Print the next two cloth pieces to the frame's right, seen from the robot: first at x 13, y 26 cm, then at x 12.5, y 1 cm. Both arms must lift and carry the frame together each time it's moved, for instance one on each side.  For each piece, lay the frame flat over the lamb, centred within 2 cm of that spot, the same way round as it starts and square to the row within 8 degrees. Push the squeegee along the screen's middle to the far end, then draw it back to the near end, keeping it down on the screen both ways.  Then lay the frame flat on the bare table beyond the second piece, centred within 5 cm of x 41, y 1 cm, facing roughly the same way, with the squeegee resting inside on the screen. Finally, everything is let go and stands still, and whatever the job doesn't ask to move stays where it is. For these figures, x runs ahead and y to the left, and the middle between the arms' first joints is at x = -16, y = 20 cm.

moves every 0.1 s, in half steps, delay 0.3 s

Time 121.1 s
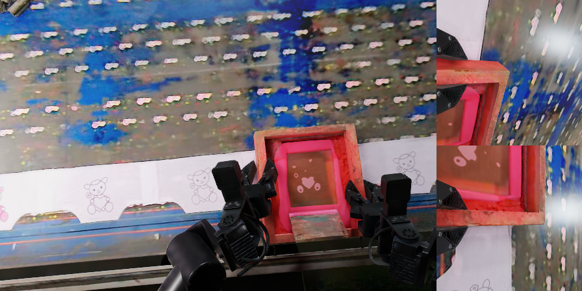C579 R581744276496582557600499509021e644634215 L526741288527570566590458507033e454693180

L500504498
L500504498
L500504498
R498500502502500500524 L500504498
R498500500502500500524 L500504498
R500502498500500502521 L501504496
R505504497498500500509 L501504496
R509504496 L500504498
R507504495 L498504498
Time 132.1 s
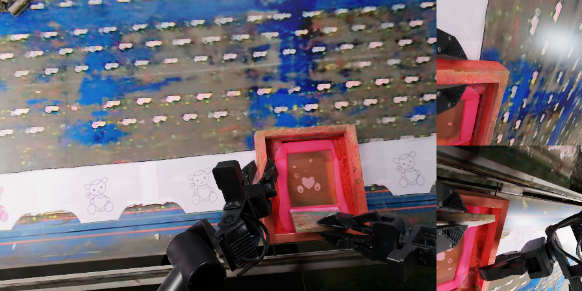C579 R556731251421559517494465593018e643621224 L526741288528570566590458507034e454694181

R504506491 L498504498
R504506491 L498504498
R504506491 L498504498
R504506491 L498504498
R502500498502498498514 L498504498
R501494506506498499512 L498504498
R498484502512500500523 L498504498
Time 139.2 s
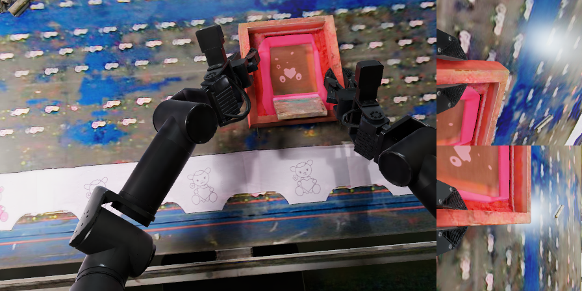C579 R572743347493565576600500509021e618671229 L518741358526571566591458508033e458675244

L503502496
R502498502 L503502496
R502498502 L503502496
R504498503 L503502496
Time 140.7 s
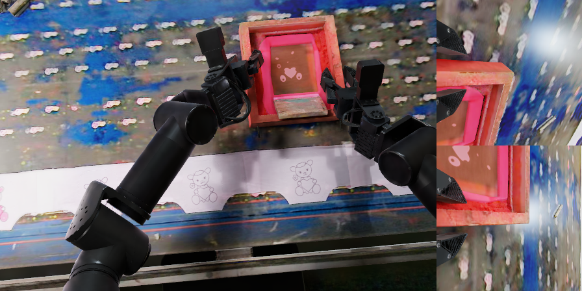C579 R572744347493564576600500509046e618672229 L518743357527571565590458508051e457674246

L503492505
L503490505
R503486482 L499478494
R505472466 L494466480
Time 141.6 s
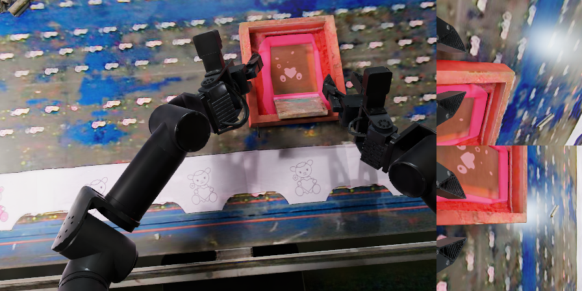C579 R573737341493564576600500509054e624668225 L516737352526572565591459509055e451676242

R503444474e520474481 L490430488
R503474486 L497458495
R503492496 L499478504
L501490504
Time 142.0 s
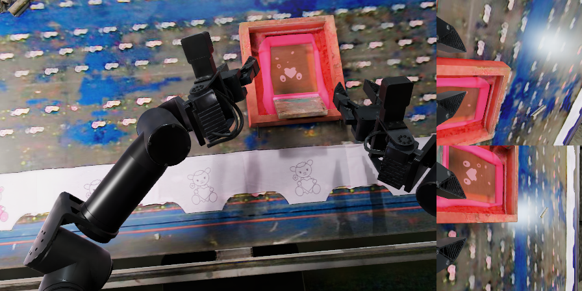C579 R574720330493564577600500509054e634657218 L512719342527572564591458509055e440678237

L501490504
L502490502
L502490502
L502492502
L499492504
L499492504
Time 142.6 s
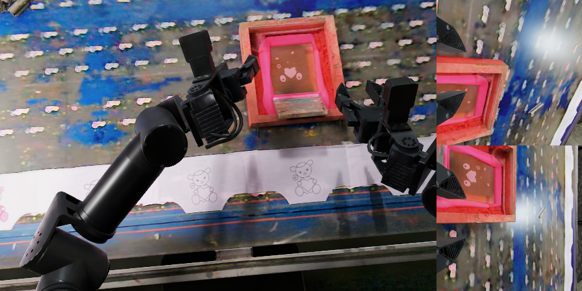C579 R574717329493564576600500509054e635655217 L512716342527571565591458508055e438678237

L500494502
L500496502
L500496502
L500496502
L500496502
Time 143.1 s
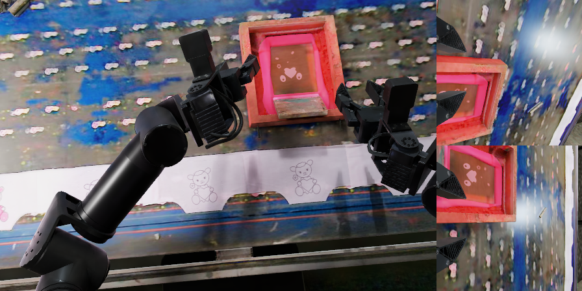C579 R575717328493564576600500509054e635655217 L512716342527571565590458508055e438677237

L500496502
hold
hold
hold
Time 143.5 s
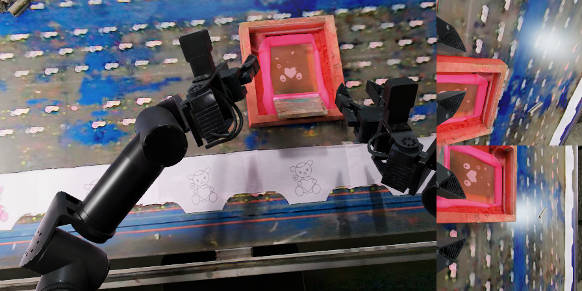C579 R575717328493564576600500509054e635655217 L512716342527571565590458508055e438677237

hold
hold
hold
hold
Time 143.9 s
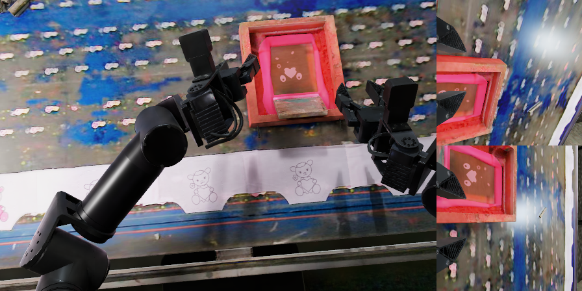C579 R575717328493564576600500509054e635655217 L512716342527571565590458508055e438677237

hold
hold
hold
hold
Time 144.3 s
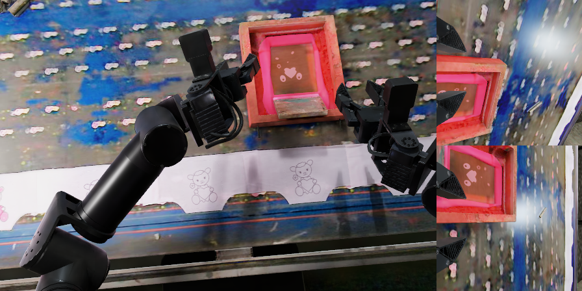C579 R575717328493564576600500509054e635655217 L512715342527571565590458508055e438677237

done
